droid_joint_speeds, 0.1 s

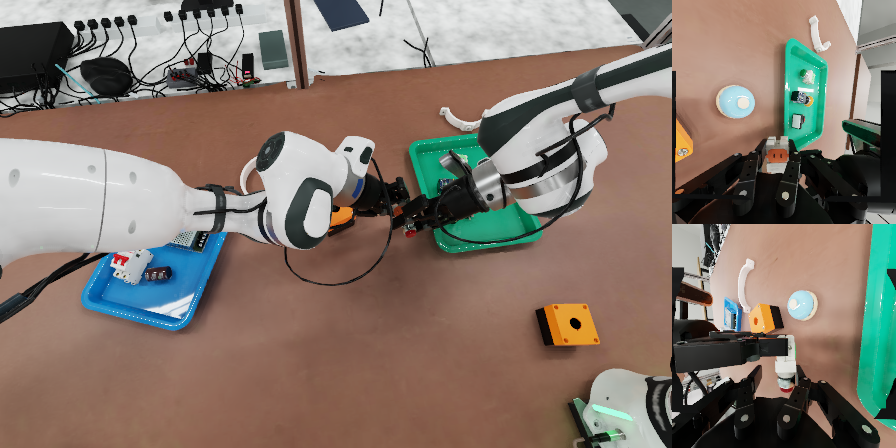R joints -21 22 52 -139 80 156 -49, 404 -170 104, -1 70 -71, 1 -71 -70, 58. L joints -23 59 -40 -89 -10 172 -28, 453 -174 102, 0 -71 -70, 1 -70 71, 38. Camera 144 10 723, 42 -5 -91, -14 -99 -1

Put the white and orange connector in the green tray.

[-0.01, 0.00, 0.00, 0.00, 0.00, -0.01, 0.00, 0.35, -0.01, 0.00, 0.01, 0.00, 0.00, 0.01, -0.01, 1.00]
